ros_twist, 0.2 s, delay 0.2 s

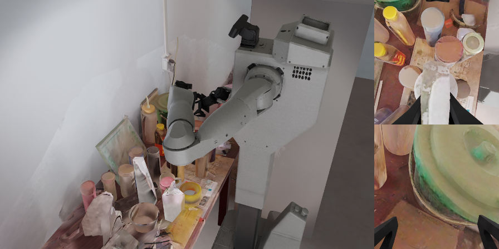R 439 -235 187, 78 2 -63, 32 -87 37, 89. L 354 95 387, 8 -55 -83, -99 -17 2, 24. Camera -231 1540 1373, 31 -77 -56, -93 -37 0

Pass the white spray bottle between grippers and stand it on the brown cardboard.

right_twist: {linear: {x: 0.000, y: 0.000, z: 0.000}, angular: {x: 0.00, y: 0.00, z: 0.00}}
right_gripper: {position: 0.089}
left_twist: {linear: {x: 0.005, y: 0.006, z: 0.004}, angular: {x: 0.01, y: -0.01, z: -0.01}}
left_gripper: {position: 0.008}
